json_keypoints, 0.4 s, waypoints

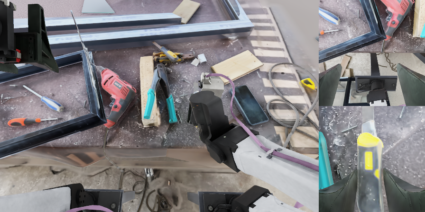R 302 -126 61, 82 -5 -57, -6 -100 0, 38. L 275 275 316, 46 -1 -89, 2 -100 2, 87. Camera 52 1 570, 46 2 -89, 2 -100 -1
{"right": {"points": [203.4, -120.7, 128.8, 303.7, -97.3, 60.6, 300.2, -155.5, 60.5]}, "left": {"points": [219.3, 276.8, 422.9, 275.8, 222.0, 317.7, 273.4, 328.9, 315.1]}}

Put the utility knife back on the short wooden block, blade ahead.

{"right": {"points": [333.3, -228.4, 161.1, 432.5, -201.7, 93.6, 432.1, -255.1, 92.9]}, "left": {"points": [219.3, 276.8, 423.0, 275.8, 222.0, 317.9, 273.4, 328.9, 315.3]}}
